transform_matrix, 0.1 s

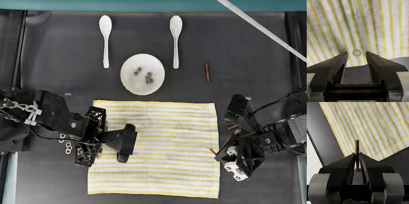R -105 -156 110, -19 56 -81, 74 -46 -49, 4. L -59 172 13, -1 -1 -100, -98 19 0, 29. Camera -162 6 797, 27 1 -96, 2 -100 -1
right matrix: 0.642 0.742 -0.191 -0.105 0.694 -0.457 0.557 -0.156 0.327 -0.490 -0.808 0.110; gripper: 0.004
left matrix: -0.191 -0.982 -0.006 -0.059 -0.982 0.191 -0.009 0.172 0.010 0.004 -1.000 0.013; gripper: 0.029

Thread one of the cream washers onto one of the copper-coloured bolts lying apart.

right matrix: 0.642 0.743 -0.190 -0.105 0.694 -0.457 0.557 -0.156 0.326 -0.489 -0.809 0.110; gripper: 0.000
left matrix: -0.186 -0.983 -0.002 -0.059 -0.983 0.186 -0.007 0.173 0.007 0.001 -1.000 0.011; gripper: 0.030
